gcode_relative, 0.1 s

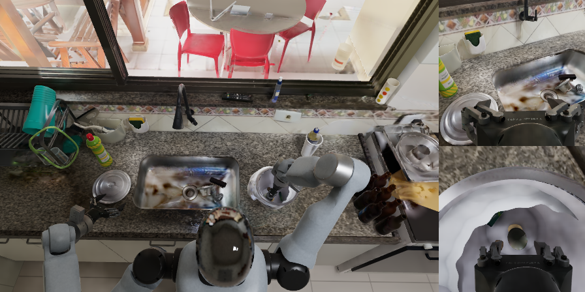R 399 -260 221, 6 6 -100, -79 62 -1, 60. L 301 461 373, 76 -30 -58, -38 -92 -3, 102. Camera -157 19 1479, 56 -1 -83, 1 -100 2

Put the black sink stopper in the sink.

T1 G91 G1 X-0.3 Y0.3 Z-2.2
